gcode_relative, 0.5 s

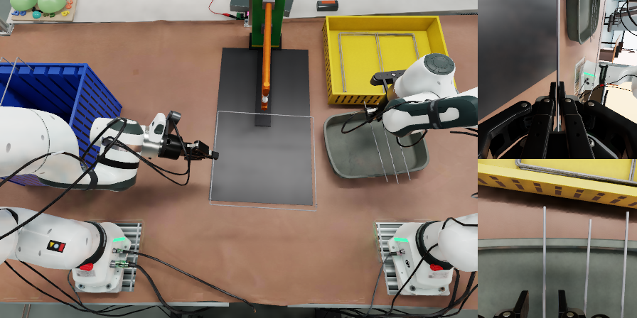R 429 -427 103, 10 1 -100, 10 -99 0, 30. L 265 139 182, -5 -88 -47, -3 -47 88, 6. Camera -48 32 1041, 33 3 -94, 0 -100 -3

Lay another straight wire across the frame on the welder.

T1 G91 G1 X0.9 Y0.9 Z-28.2 A0.1 B-0.2 C0.1 S30.4
T2 G91 G1 X26.6 Y0.6 Z-1.9 A-2.5 B0.4 C0.2 S0.0
